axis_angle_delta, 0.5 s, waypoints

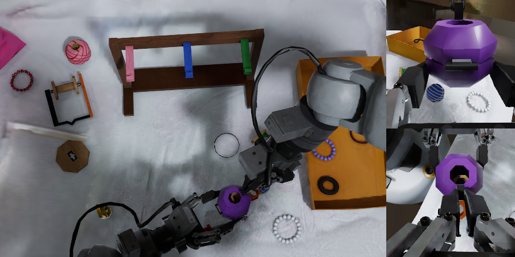R 364 -50 229, -36 39 -85, 85 50 -13, 9. L 341 -27 170, 51 -85 -11, -85 -52 13, 64. Camera 146 40 1229, 32 2 -95, 7 -100 0

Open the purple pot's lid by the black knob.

right position: -2.9 5.3 3.0; rotation: -0.77 -0.56 0.31 5.1; gripper: 0.5
left position: 0.0 0.0 -0.1; rotation: -0.77 -0.58 0.27 0.7; gripper: 2.3
